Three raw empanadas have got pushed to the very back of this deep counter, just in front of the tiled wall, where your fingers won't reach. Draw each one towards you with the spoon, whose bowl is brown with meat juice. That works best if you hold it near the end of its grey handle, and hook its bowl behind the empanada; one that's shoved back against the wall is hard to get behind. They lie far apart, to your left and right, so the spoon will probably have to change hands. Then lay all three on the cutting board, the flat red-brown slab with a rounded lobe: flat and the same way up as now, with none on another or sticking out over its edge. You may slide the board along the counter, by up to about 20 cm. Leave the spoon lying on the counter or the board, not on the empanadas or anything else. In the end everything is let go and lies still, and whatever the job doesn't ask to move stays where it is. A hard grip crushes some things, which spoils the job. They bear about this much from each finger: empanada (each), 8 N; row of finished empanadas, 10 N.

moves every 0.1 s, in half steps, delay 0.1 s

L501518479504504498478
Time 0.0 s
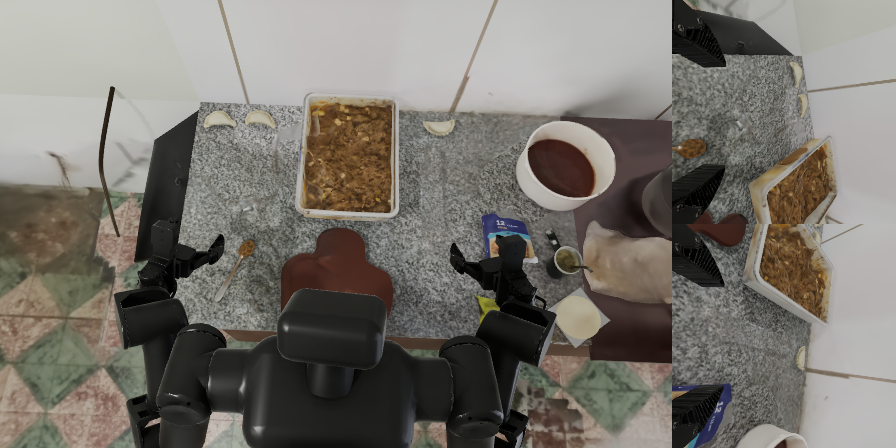C569 R590794354482559579598503520106e578781235 L423793361523559578595501470106e424779237

L503536459509506497478
L499558442507506493460
L500560441507506493469e521444404
L496562443506506494466e501440417
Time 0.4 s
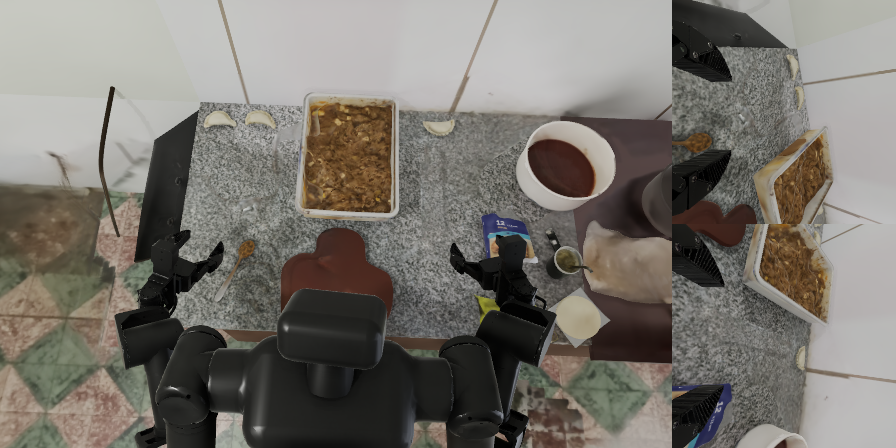C569 R590794354482559579598503520106e578781235 L424799354530549582594501465067e431774224

L495566442505506496479
L499566447506506494480
L504566450506506494488e490462465
L502566453506506494491e472464473
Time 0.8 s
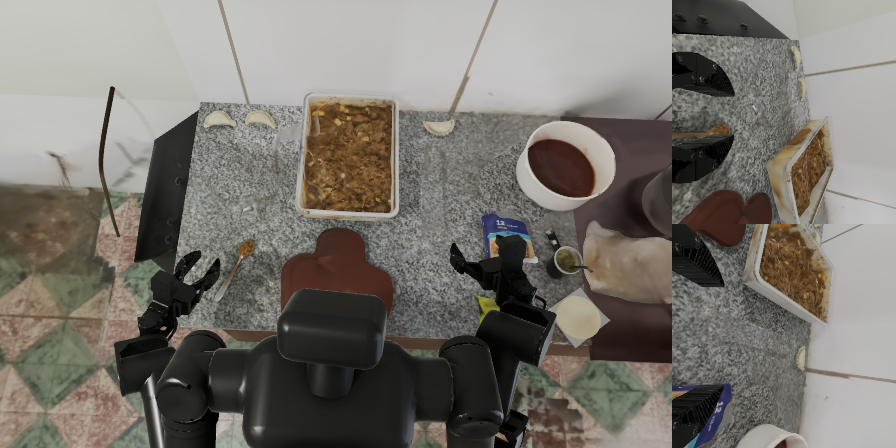C569 R590794354482559579598503520106e578781235 L424812343536542583592501460040e432766213

L503570452503508495495
L502546471
L502536478502502497500e472484496
L504534476507504497500e462482497
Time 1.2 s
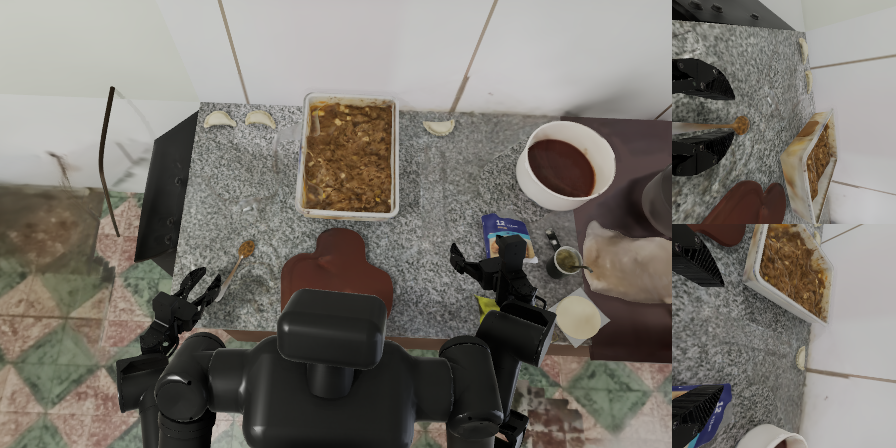C569 R590794354482559579598503520106e578781235 L424821337540538584590501457037e428762211

L502548468
L502528482
L503520488501502498500e465488503
L503518488504504498500e455484507
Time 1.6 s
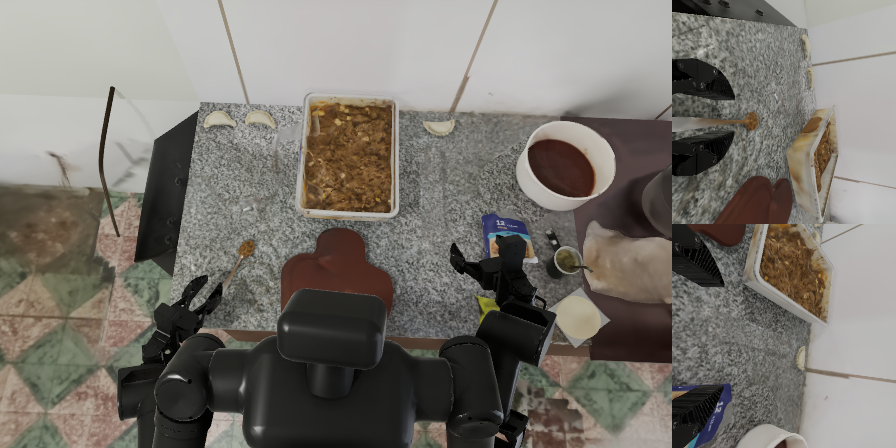C569 R590794354482559579598503520106e578781235 L424825335541536584590501456037e424761211

L503526481
L501520487
L501514491501500498500e477492506
L503512492e470492509
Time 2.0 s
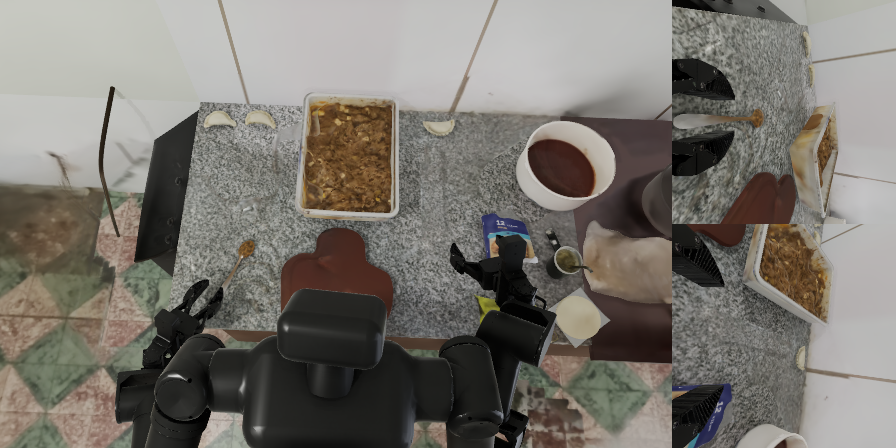C569 R590794354482559579598503520106e578781235 L424828332542535584589500455037e419759212

L505516489500502500500
L504514491501502498500
L502512494
L499506497e485496505
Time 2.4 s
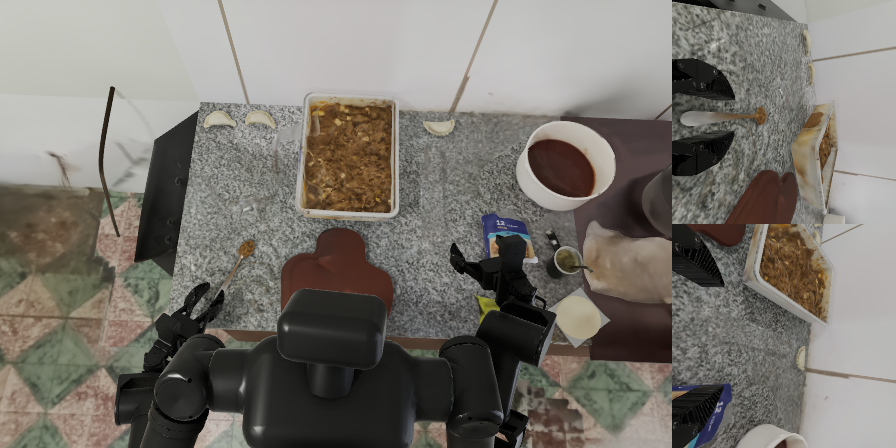C569 R590794354482559579598503520106e578781235 L425831331543534584589500454037e416759213

Le485494505
L502502497
L502504497
hold
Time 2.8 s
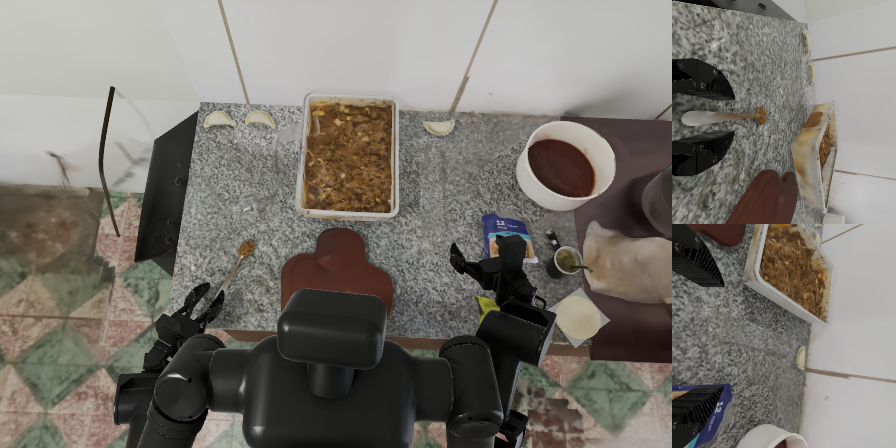C569 R590794354482559579598503520106e578781235 L425831330543534583589500454037e415758213

hold
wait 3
L500514500
L499526497
L501528498
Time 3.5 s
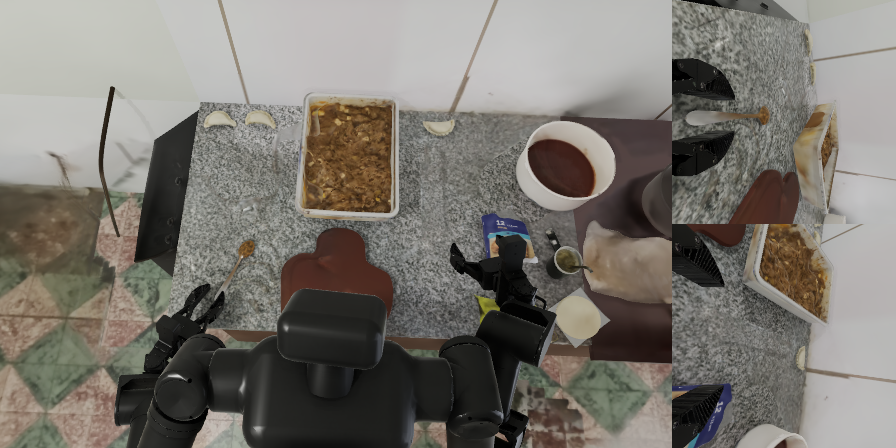C569 R590794354482559579598503520106e578781235 L424835330543534583589500454037e415760214

L502518501
L501514503e489504510
L502512501e486502510
L502514501
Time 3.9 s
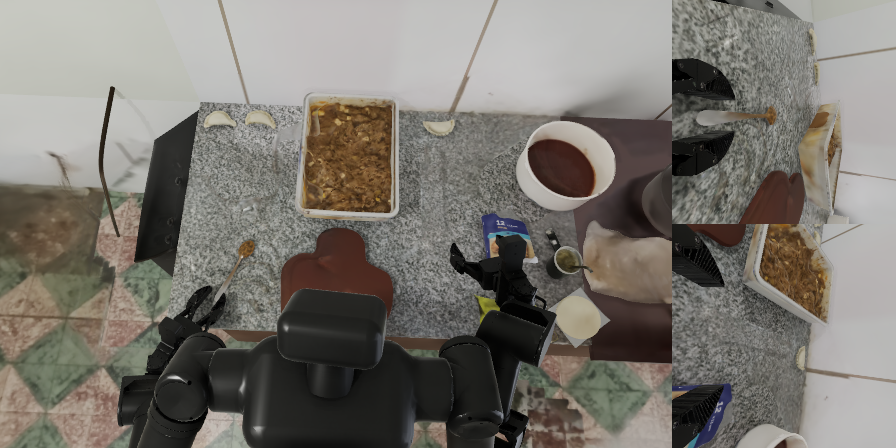C569 R590794354482559579598503520106e578781235 L425838330543534583589500454037e415761216

L501512503
L501506503
L502506501
L502510501
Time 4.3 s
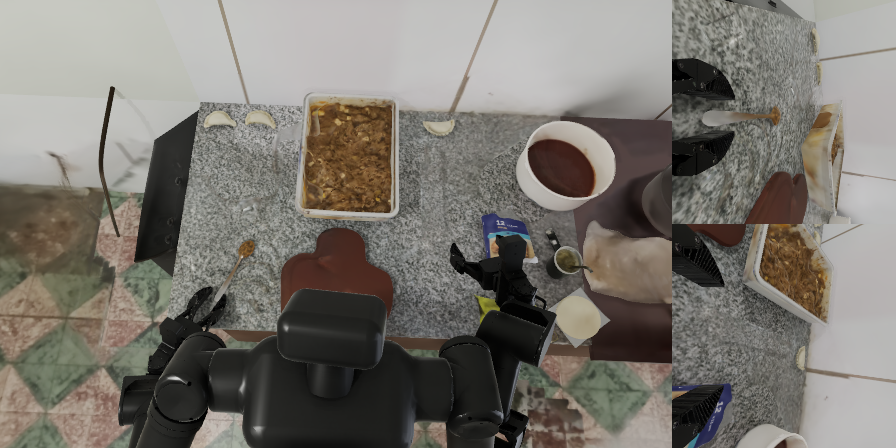C569 R590794354482559579598503520106e578781235 L424840330543534583589500454037e414762217

L502510501
L503504502500500500464
L502502501500500500464e492496502
L500504500500500500475e492496502
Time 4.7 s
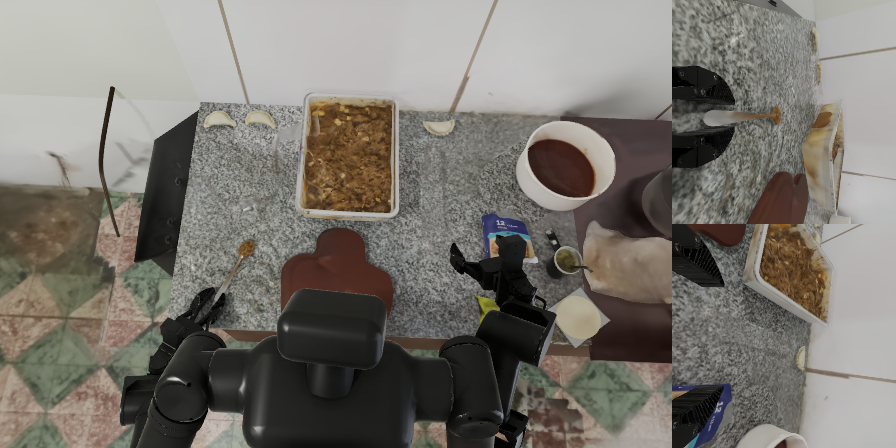C569 R590794354482559579598503520106e578781235 L425840330543534584589500454017e414763218

L499504497498500499484
L501504498498500499484
L501502498499500502484
hold
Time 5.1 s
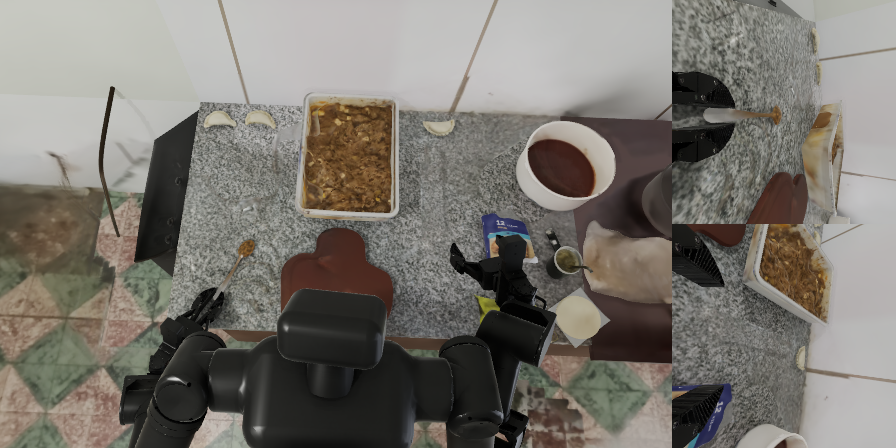C569 R590794354482559579598503520106e578781235 L425840330543534584589500454017e413762218

hold
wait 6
L500472500
L500442504
L495432530500498500490
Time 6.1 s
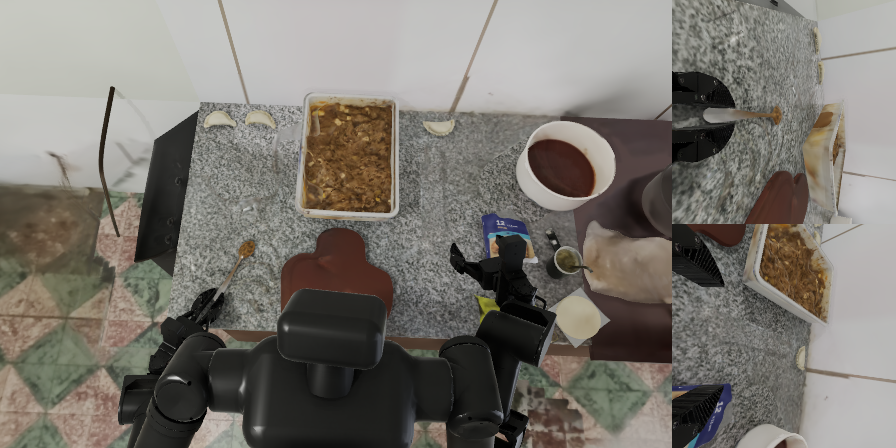C569 R590794354482559579598503520106e578781235 L425836330543535583589499454017e412760217

L492442552497494501490
L494454565496494502490
L496462569498496503490
L496466573498494503490
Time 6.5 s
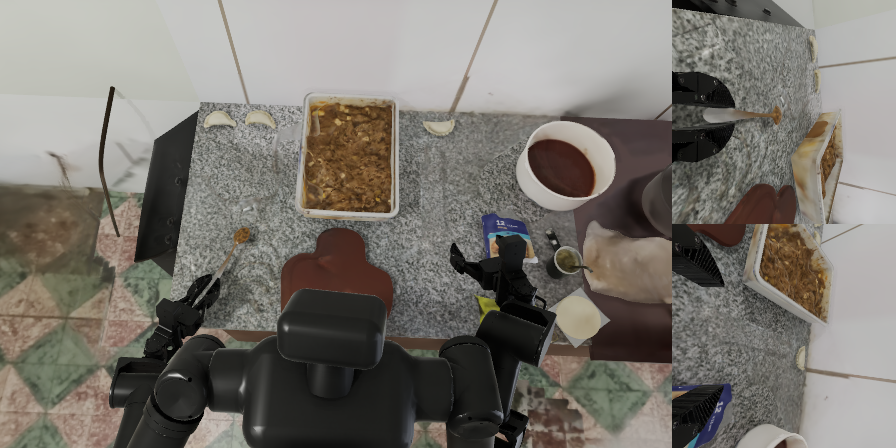C569 R590794354482559579598503520106e578781235 L423829342538541583591498459017e407757218

L493466577498494503490
L496464576499496502490
L493464577497494501490e487524539
L493464577496494502490e490526541
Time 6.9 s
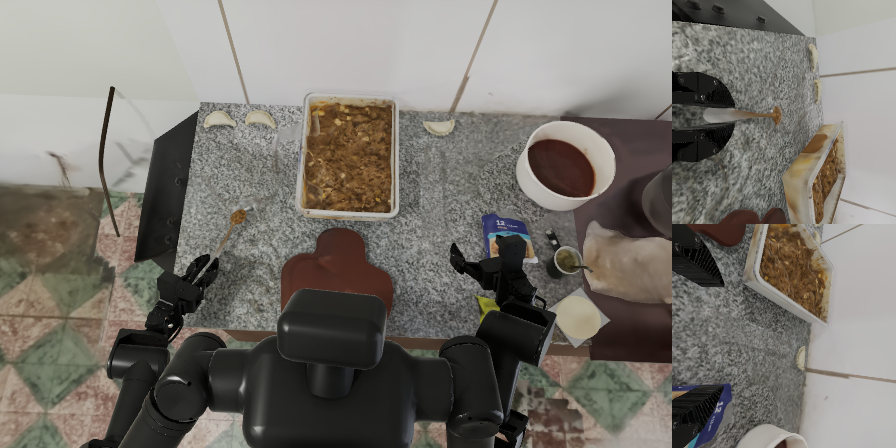C569 R590794354482559579598503520106e578781235 L421826355534547582593497464017e403760225

L494460579498494503490
L495462578499494502490
L496464576499494502490
L496468576498494503490
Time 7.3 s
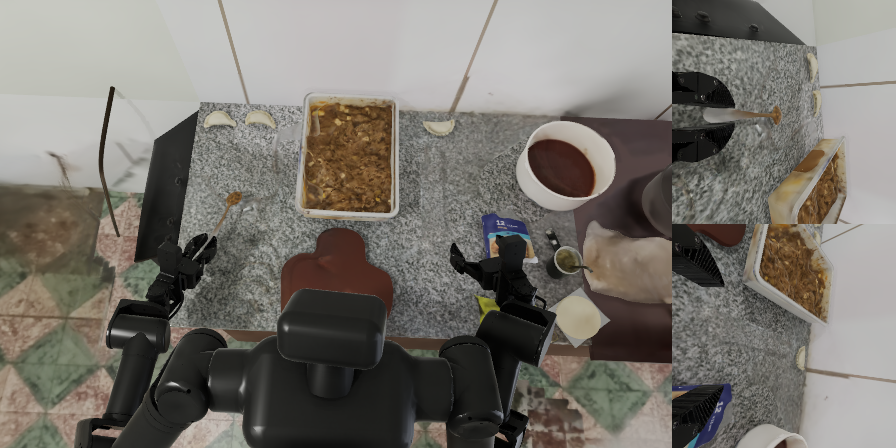C569 R590794354482559579598503520106e578781235 L419822369528552581595497469017e400765236

L498466577498496503490
L498468577498496503490
L493472577496494502490
L493472577497494501490
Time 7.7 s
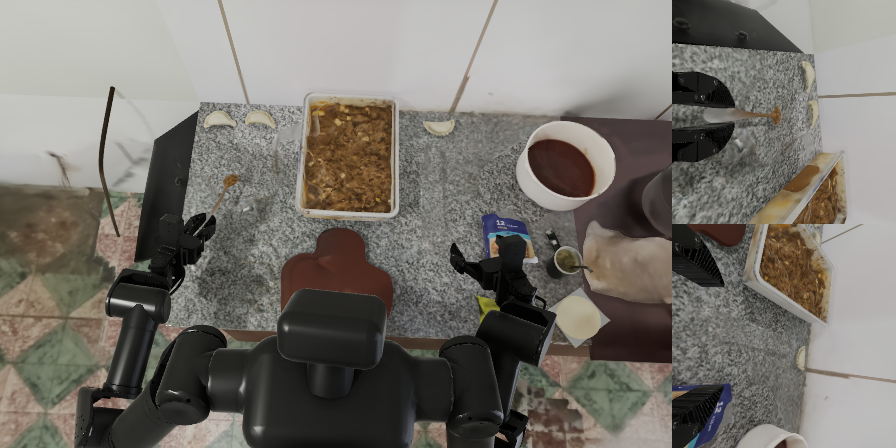C569 R590794354482559579598503520106e578781235 L418819383524556579596497473017e397769250

L492470578498494503490
L493474577496494502490e508518584
L495474578496494502490e512516584
L495476578497492501490
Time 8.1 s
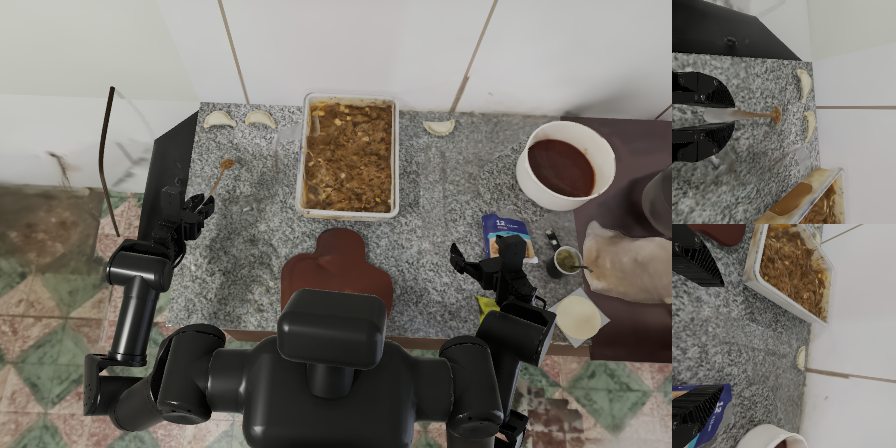C569 R590794354482559579598503520106e578781235 L416817395520561577597497477017e398771264

L495476578497492501490
L496478576496494502490
L495476578496494502490
L494478579496494502490
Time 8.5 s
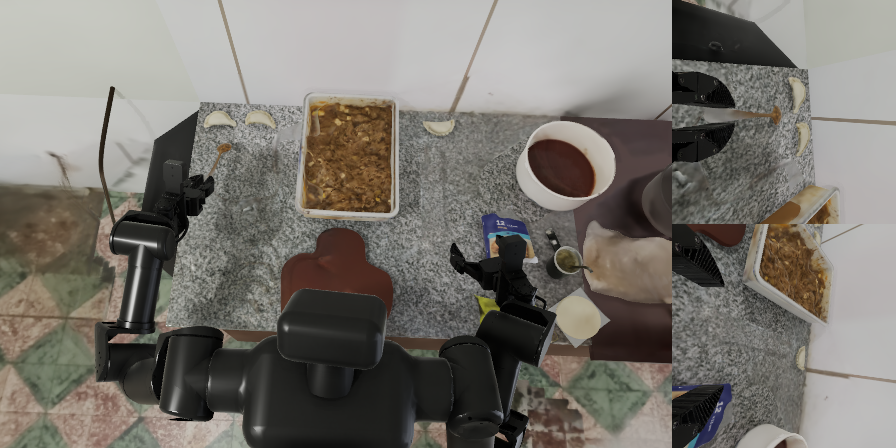C569 R590794354482559579598503520106e578781235 L414815410515566574598497483017e401771283

L492480578496492502490
L493482577496492502490
L495482578496494502490
L493482577496494502490
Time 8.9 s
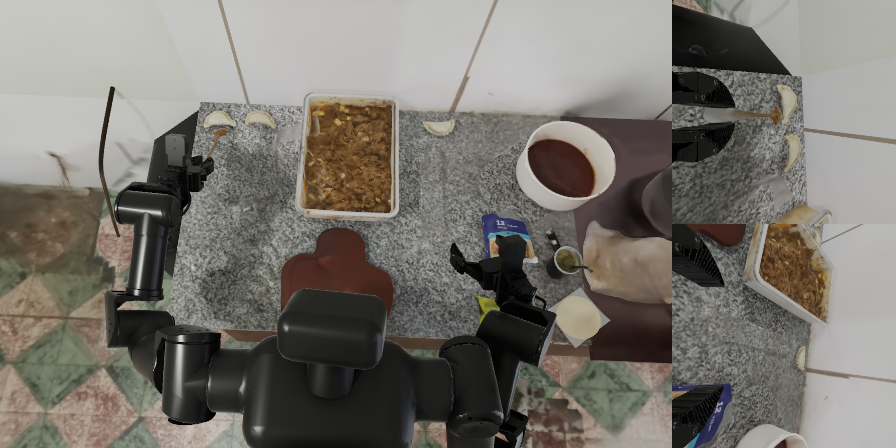C569 R590794354482559579598503520106e578781235 L413814424510570571599498488017e405767299

L494480575494494501490
L498484547
L498482544499496502490
L494490546498496503490
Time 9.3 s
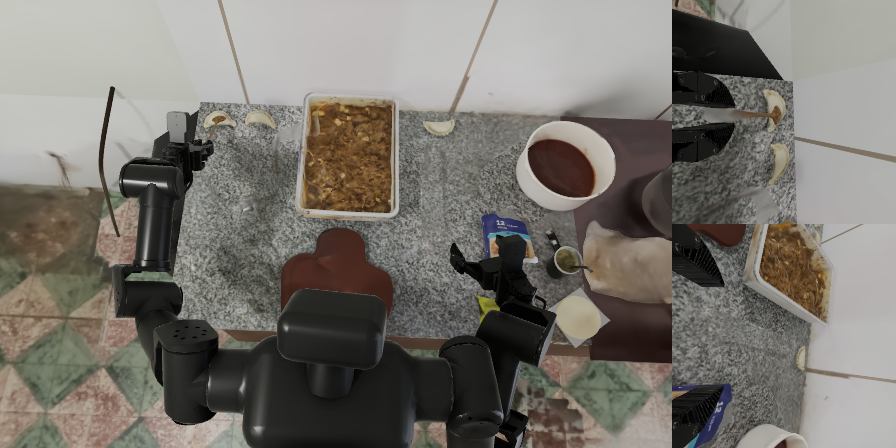C569 R590794354482559579598503520106e578781235 L411813434507573568600499492017e410761311

L499484549499496502490
L498484532
L500486526
L497490527500498500490
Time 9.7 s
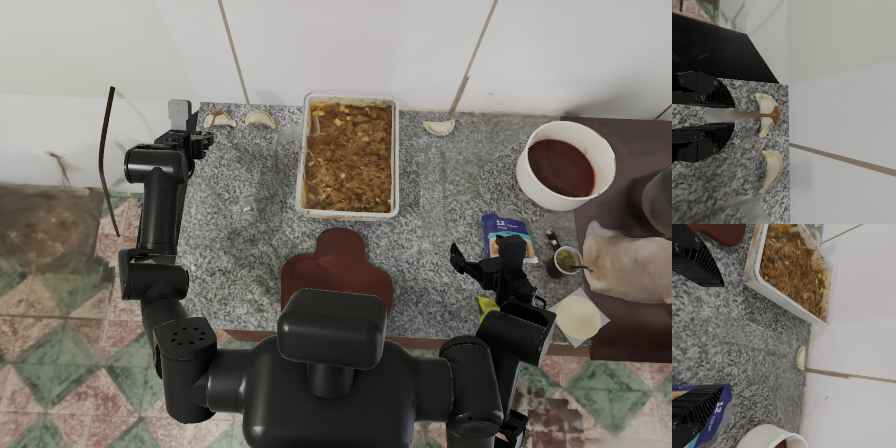C569 R590794354482559579598503520106e578781235 L411813439505574567600499493017e413757318

L497490527
L500486526
L498488522502498501490
L500488519
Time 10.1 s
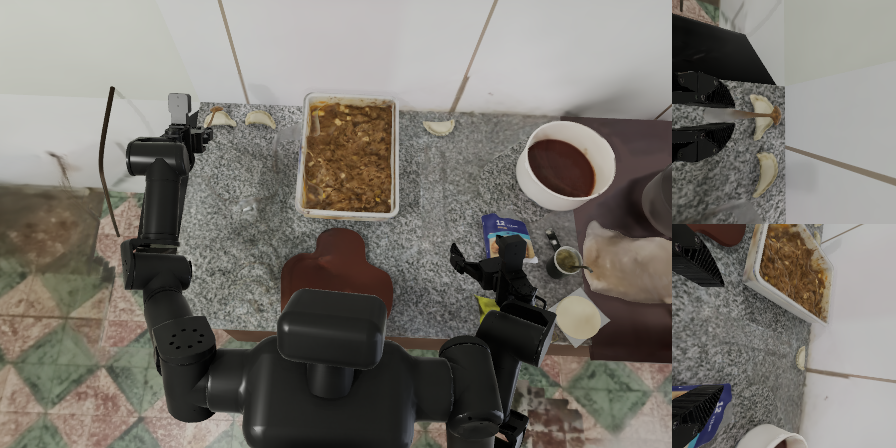C569 R590794354482559579598503520106e578781235 L411812443504575566600499495017e415753322

L500488519502498501490
L497490519
L501488517
L500488512
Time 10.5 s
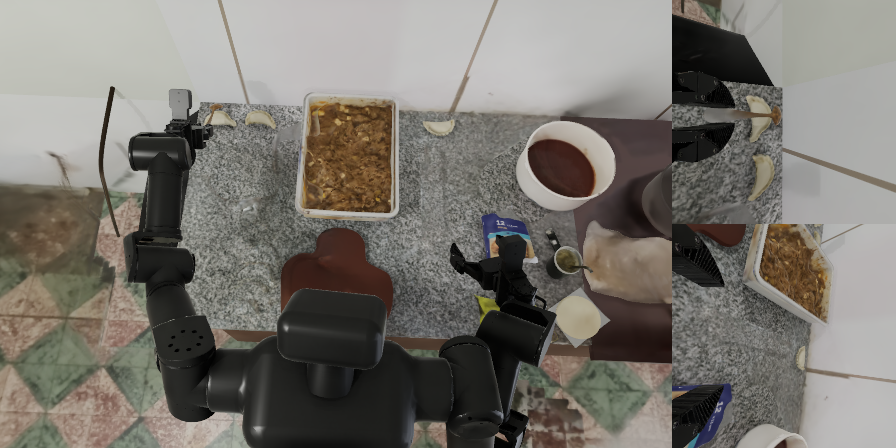C569 R590794354482559579598503520106e578781235 L410812445503575566600499496017e416751324

L499490509
L500492507
L500490507
L500490507
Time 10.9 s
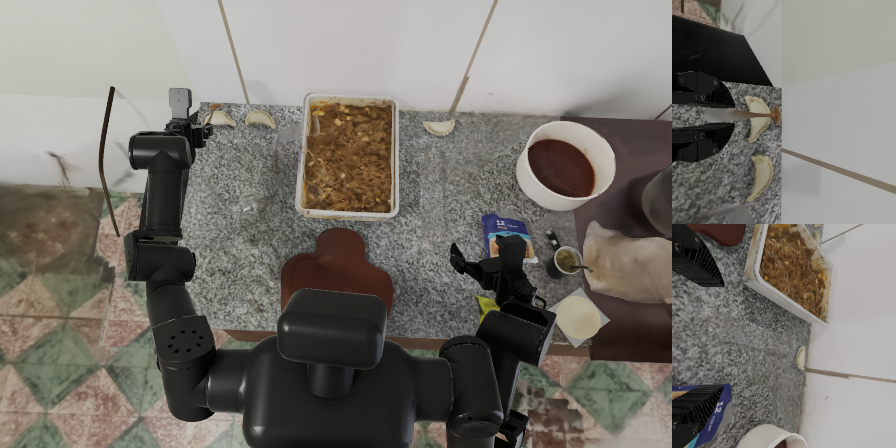C569 R590794354482559579598503520106e578781235 L410812445504575566600499495017e417750325

L500492504
L501496503
hold
hold
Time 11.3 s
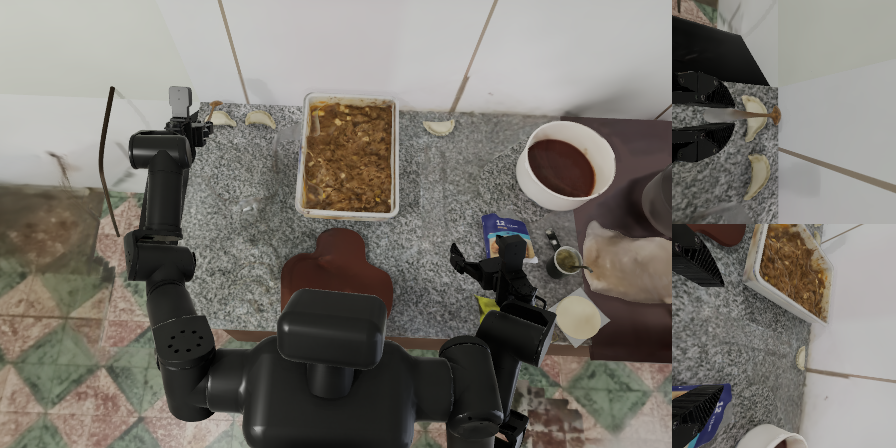C569 R590794354482559579598503520106e578781235 L411811446504574567600500495017e418749326

hold
L501522506494500501490
L505544510492500502490
L508532498487500501490
L503510485484500499490
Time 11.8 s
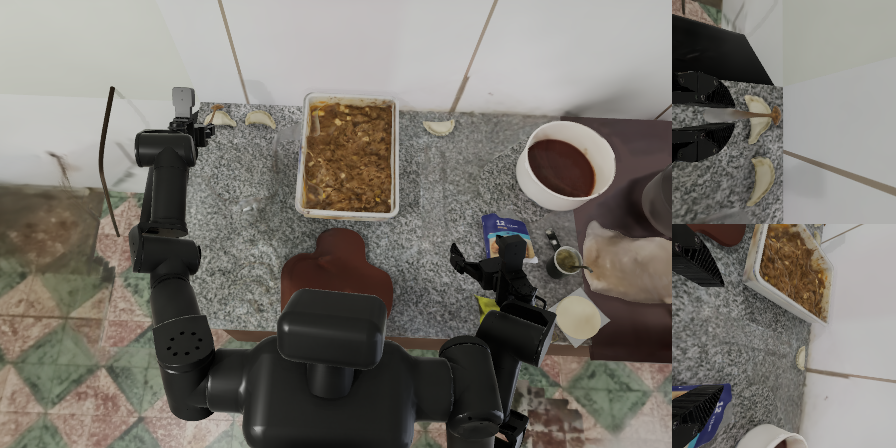C569 R590794354482559579598503520106e578781235 L411818446503578562600500496017e420746329

L497482467478500500490
L499472447473500501490
L497466441470500502490
L499468440470500502490
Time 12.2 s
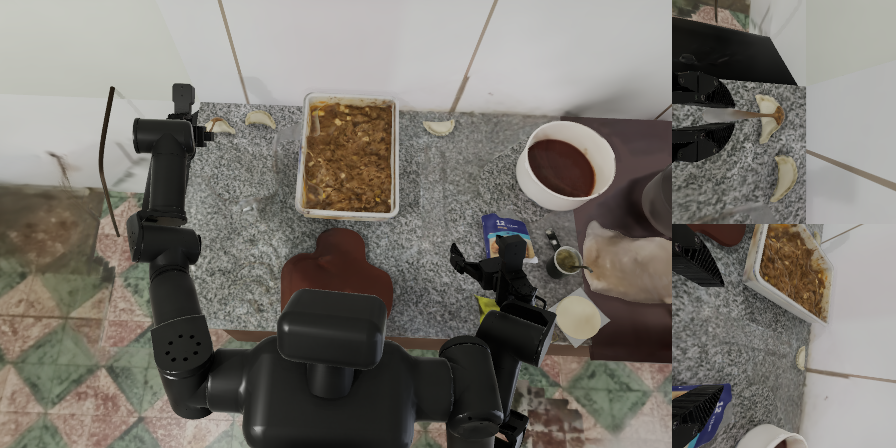C569 R590794354482559579598503520106e578781235 L411814436502588547600500496017e421739332

L498470437473500501490
L497476434473502501490
L496480433473502501490
L494480432475500503490
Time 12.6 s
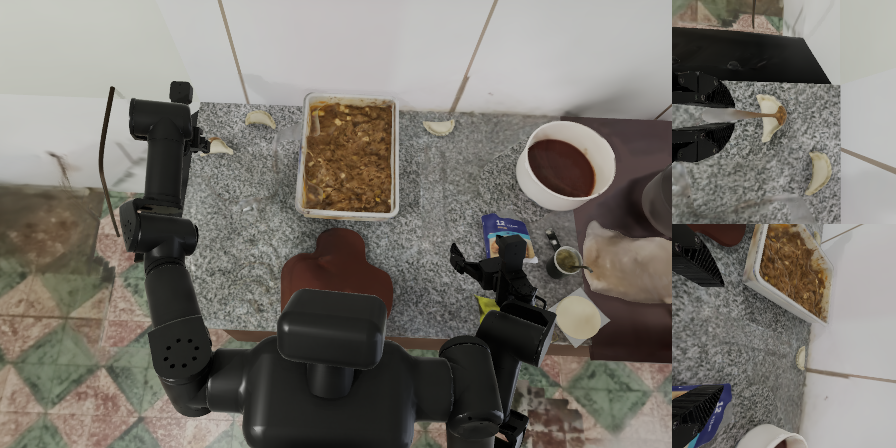C569 R590794354482559579598503520106e578781235 L411809422502596528600499495017e420732334

L491486430477498502490
L490490431482500502490
L482494421488500504490e413484461
L478500409492498505490e394510439
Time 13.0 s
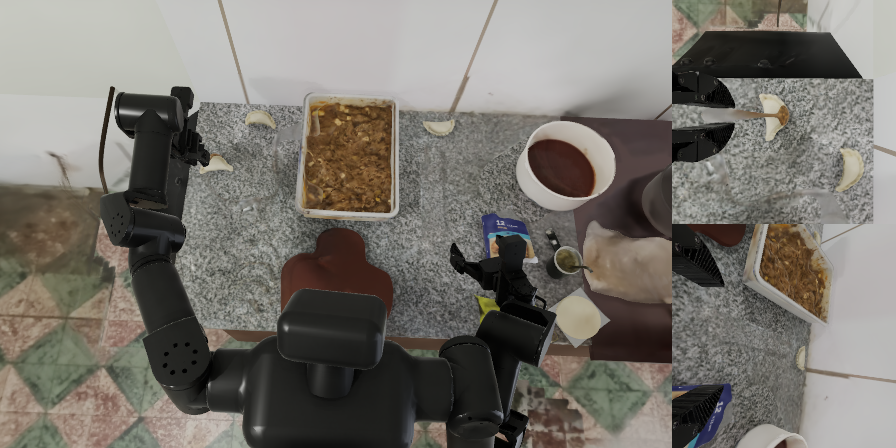C569 R590794354482559579598503520106e578781235 L411807411502598517600499495017e413728332

L483502401e392534423
L488506393e396544414
L490508391e404540409
L491508396e413526410
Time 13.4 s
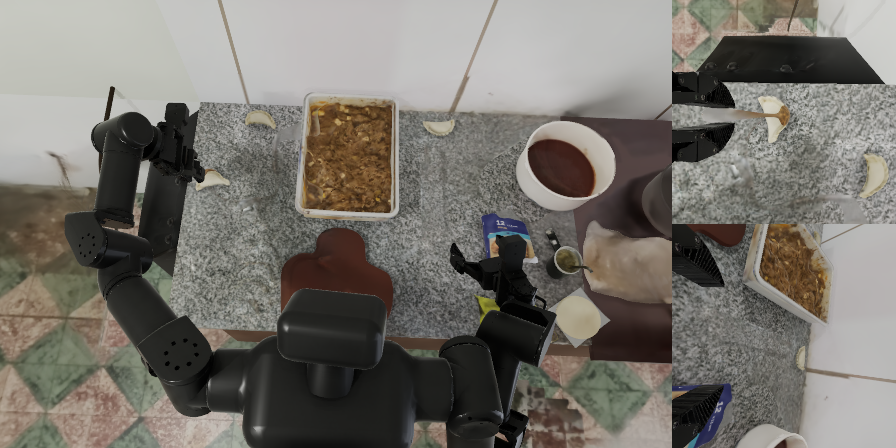C569 R590794354482559579598503520106e578781235 L409807396501599516600499497017e398731320

L492510414e433508423
L497512431
L498508444
L498504451
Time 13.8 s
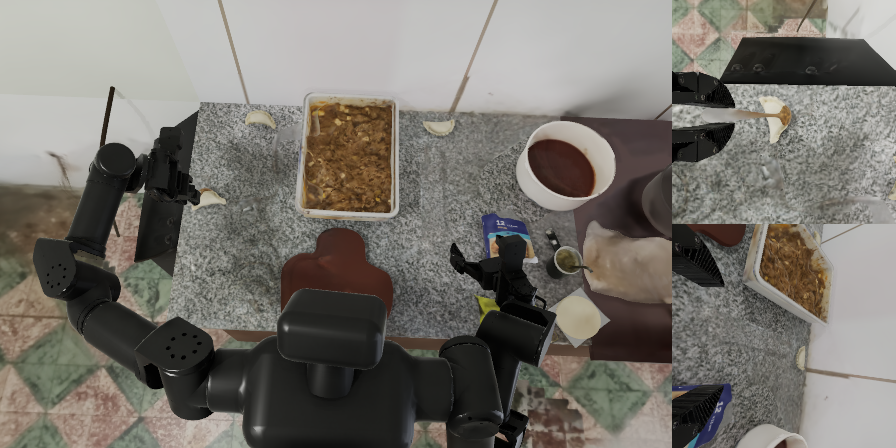C569 R590794354482559579598503520106e578781235 L408808382501599516600500497017e386733308

L501484479
L502468504
L504442512
L502426508e495458508
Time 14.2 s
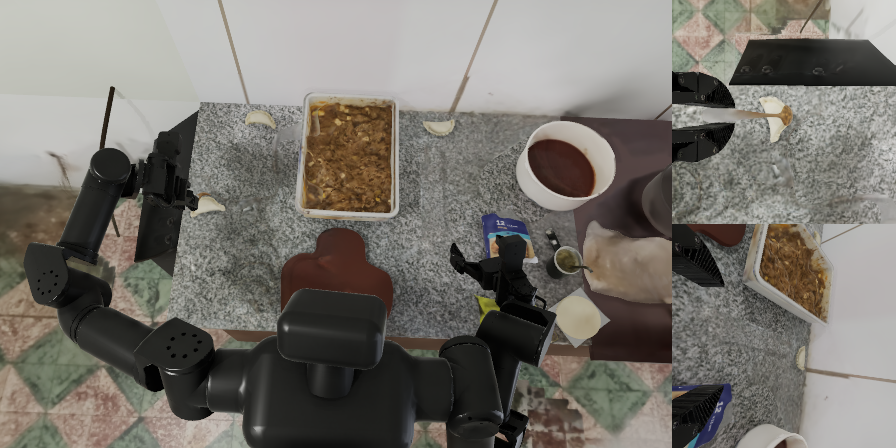C569 R590794354482559579598503520106e578781235 L408802380501599515600500496017e384731305

L498452506e493468503
L493484503
hold
hold
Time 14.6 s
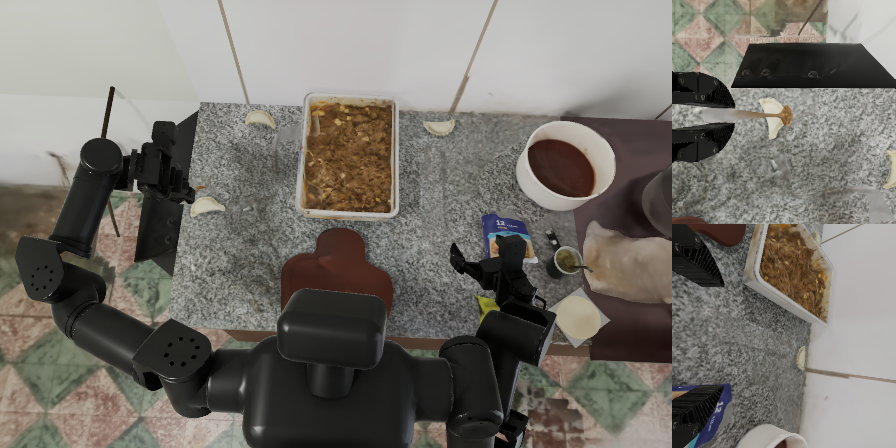C569 R590794354482559579598503520106e578781235 L408796381501599515600500496017e384727307

hold
L515502521504502500490
L526504545510502499490
L537502557511500498490
L534504558511498498490
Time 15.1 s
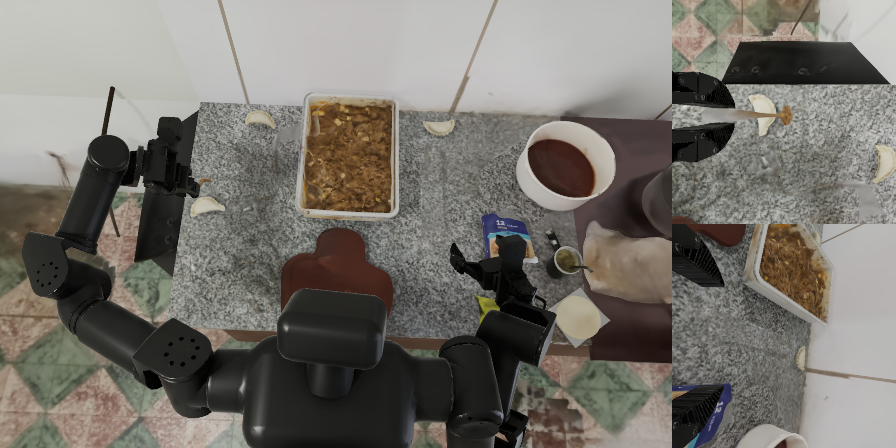C569 R590794354482559579598503520106e578781235 L413796390500598521600501496017e387729311

L537504557513500499490
L535504556513500499490
L537508557511502498490e523500527
L537508557511500498490e523498527
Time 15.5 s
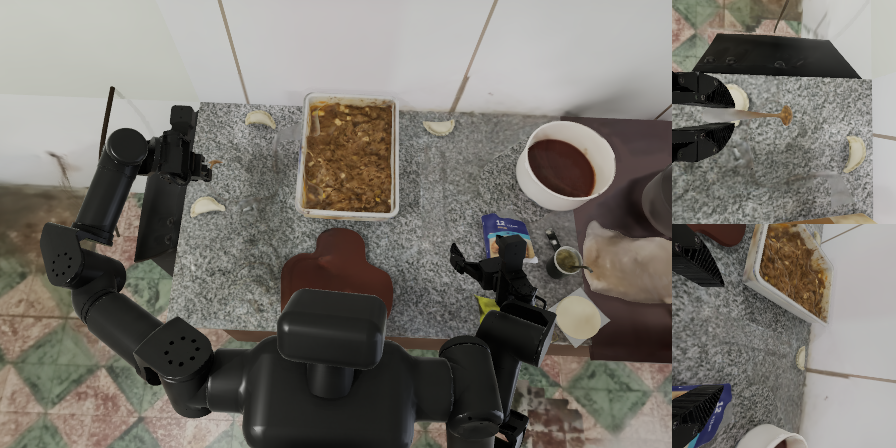C569 R590794354482559579598503520106e578781235 L419798400502596529600500495017e392730315

L532508557512500500490
L534512555510500499490
L535514553510500499490
L534514555513500499490
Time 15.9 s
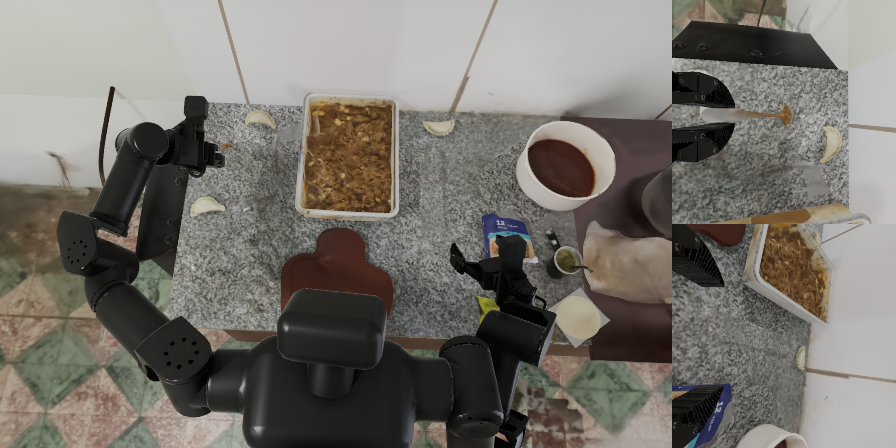C569 R590794354482559579598503520106e578781235 L426800412501593537600500496017e397731320

L534518555511502498490
L533522552510502499490
L533522552510500499490
L533524552510500499490
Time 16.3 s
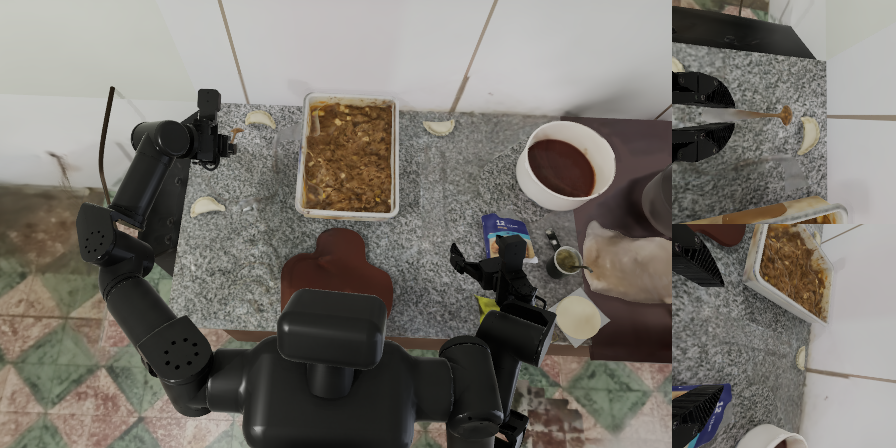C569 R590794354482559579598503520106e578781235 L432803424502589545600500495017e404733325

L531526551510500499490
L532526549510500499490
L519516529
L517514525504500500490
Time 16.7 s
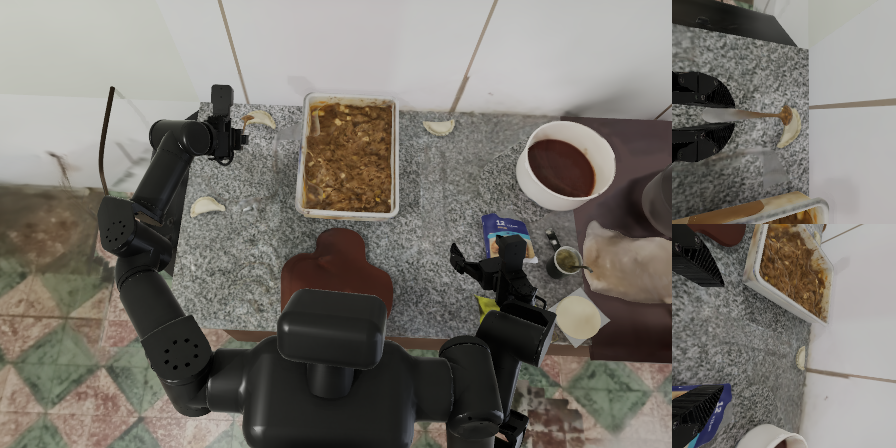C569 R590794354482559579598503520106e578781235 L438808434502586551600500495017e412735329

L516514534507500500490
L521516530506500499490
L511510516
L507506514504500500490
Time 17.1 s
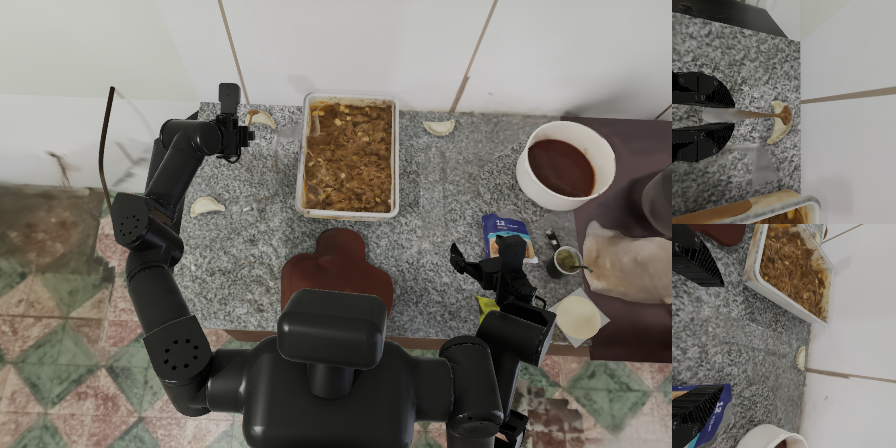C569 R590794354482559579598503520106e578781235 L441811438502584554600500496017e416736331

L510506518
L512510515
L510508511503500499490
L507504512e512510500
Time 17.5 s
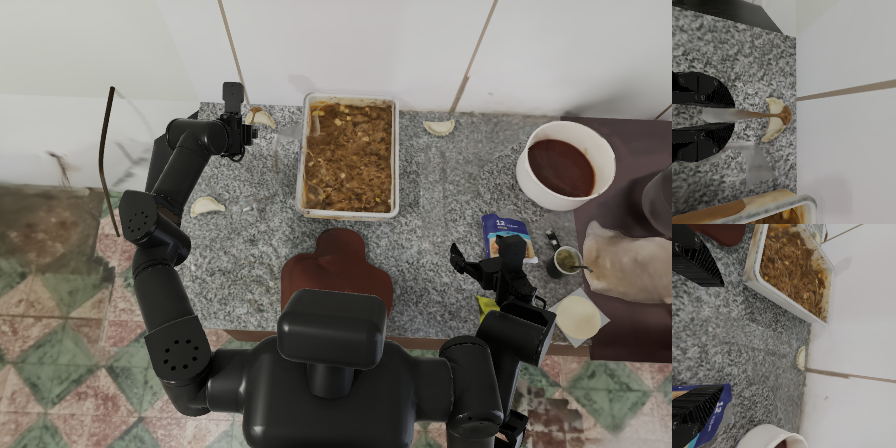C569 R590794354482559579598503520106e578781235 L443812442502583556600500496017e419736333

L505508508
L512506508501500498490
L506506509
L506504506
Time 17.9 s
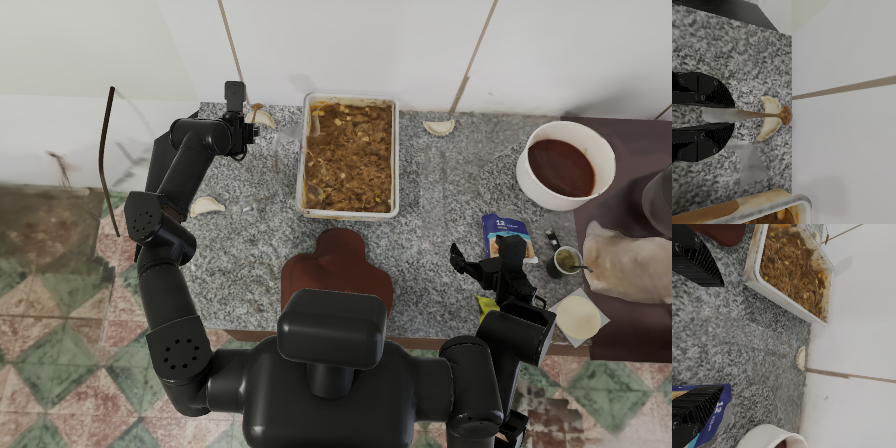C569 R590794354482559579598503520106e578781235 L444813443502582557600500496017e422737333

L503502502
hold
hold
hold
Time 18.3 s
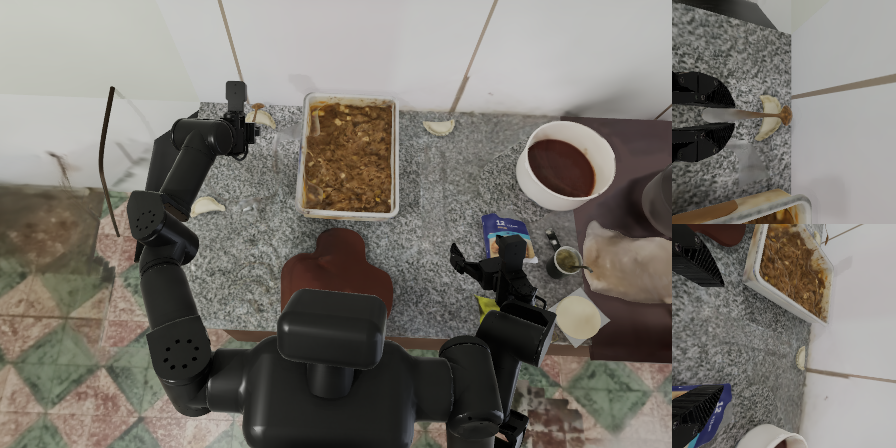C569 R590794354482559579598503520106e578781235 L444813444502582557600500496017e424737334

L505522508
L506542516
L503540502494502501490
L498522489490500501490
L493494470483498501490
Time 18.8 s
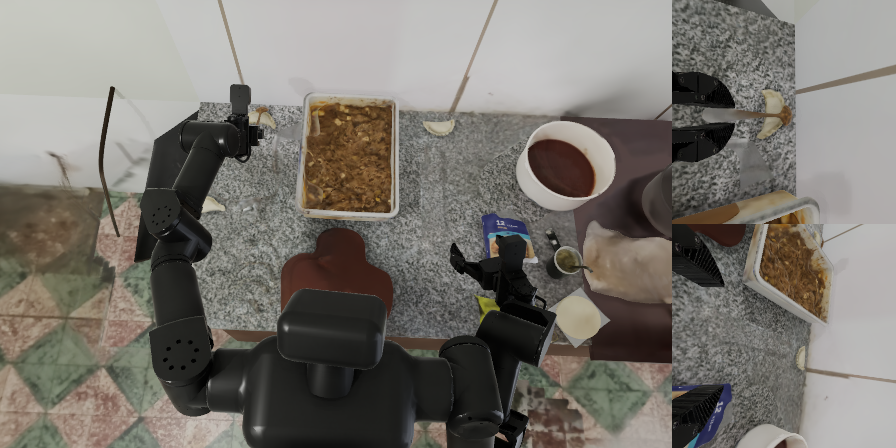C569 R590794354482559579598503520106e578781235 L445820444503584554600500495017e429736336

L495478452477500502490
L495470445476500501490
L497470441474500500490
L499472440476500501490
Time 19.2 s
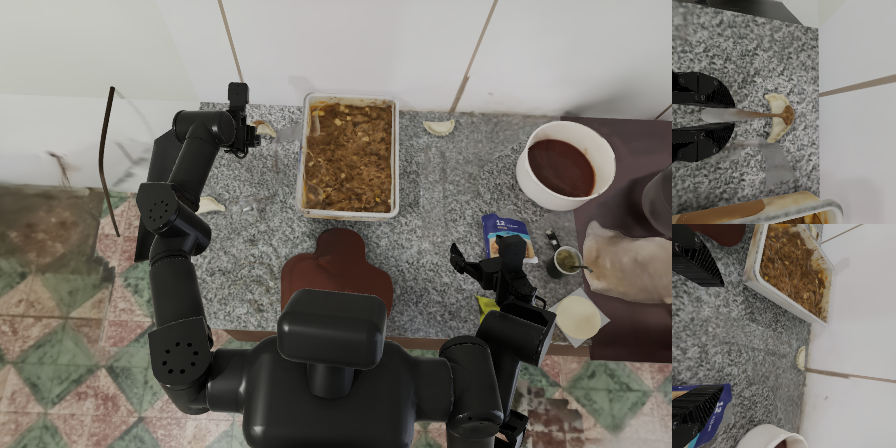C569 R590794354482559579598503520106e578781235 L444816433502593538600500495017e429731337

L497476438476500501490
L498480437477500499490
L498480437478500500490
L497484434478500500490
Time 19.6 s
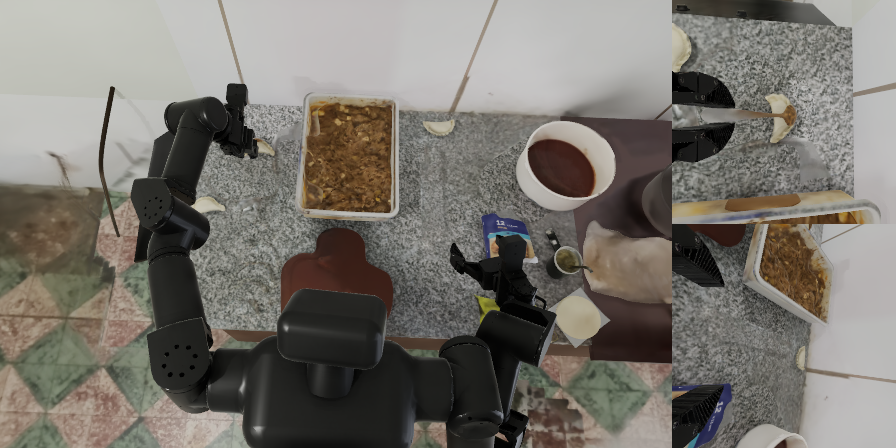C569 R590794354482559579598503520106e578781235 L443811419501598521600500495017e429727338

L497486434477500499490
L498492432479500499490
L497494434486500500490
L498504432491500496490
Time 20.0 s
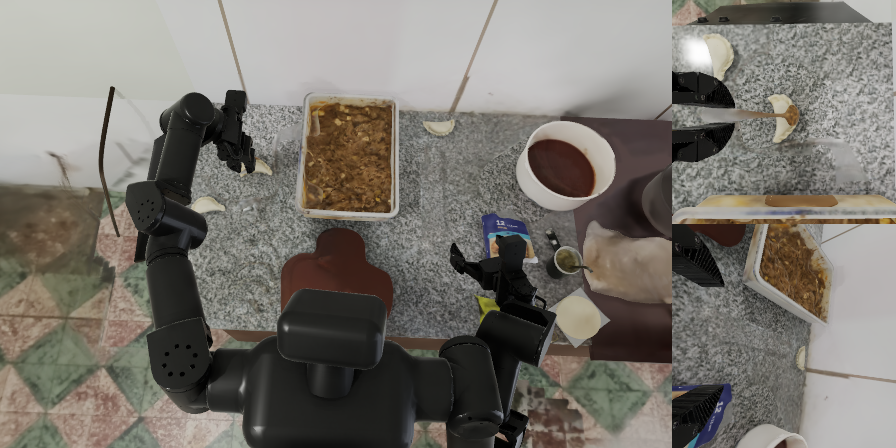C569 R590794354482559579598503520106e578781235 L442808406499600508600501495017e425731335

L501510429495500497490
L498514430
L501514429e417532444
L495512435e424508451
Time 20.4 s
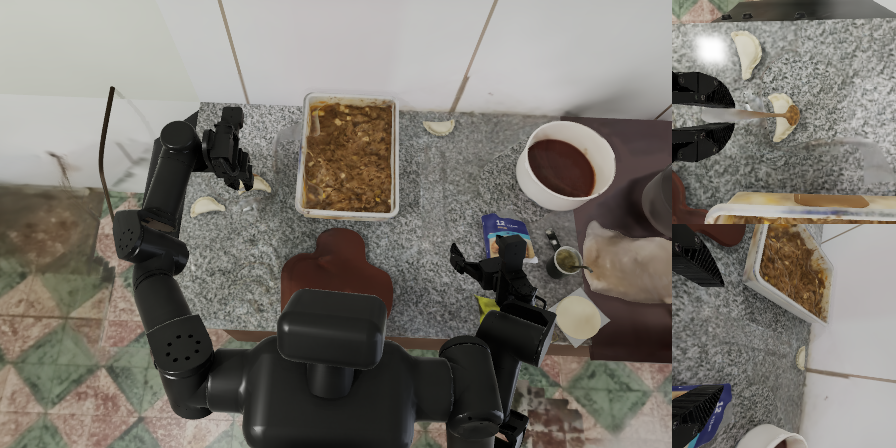C569 R590794354482559579598503520106e578781235 L442808393501600506600499497017e412743326

L495512437
L499506450
L499502461
L500482486e476470496
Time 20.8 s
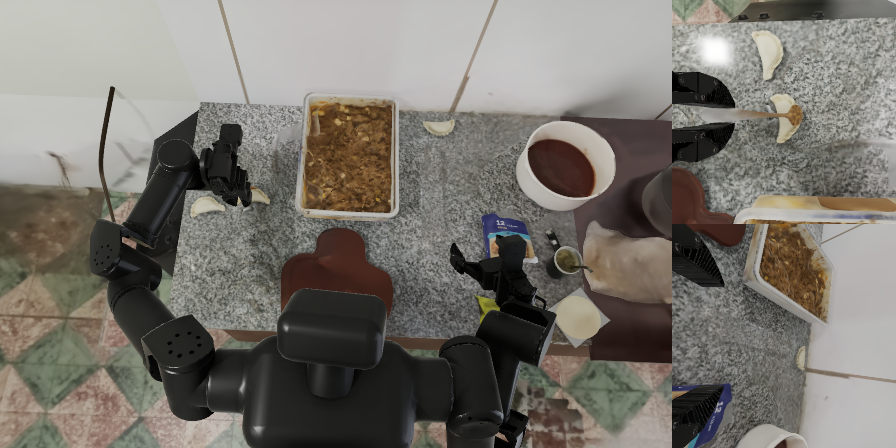C569 R590794354482559579598503520106e578781235 L441809383500600506600500495017e402742319

L500466504e485452512
L497440512
L498428506
L498454503
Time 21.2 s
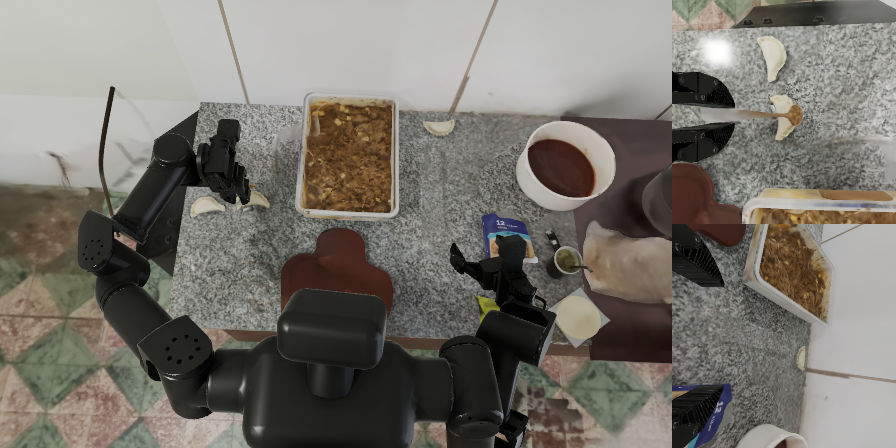C569 R590794354482559579598503520106e578781235 L442798384501600506600499495017e399736320

L496484502
L499502497
hold
hold
